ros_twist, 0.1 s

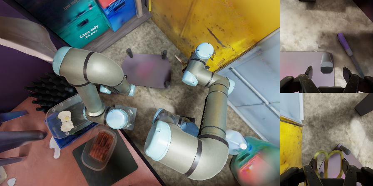R 391 -178 412, 0 0 -100, -76 65 -1, 60. L 297 315 198, 0 -1 -100, -6 100 -1, 72. Camera 86 10 1391, 10 10 -99, 17 -98 -9

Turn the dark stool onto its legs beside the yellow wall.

right_twist: {linear: {x: -0.018, y: -0.046, z: 0.030}, angular: {x: -0.01, y: -0.03, z: -0.08}}
right_gripper: {position: 0.051}
left_twist: {linear: {x: 0.000, y: 0.000, z: 0.000}, angular: {x: 0.00, y: 0.00, z: 0.00}}
left_gripper: {position: 0.072}
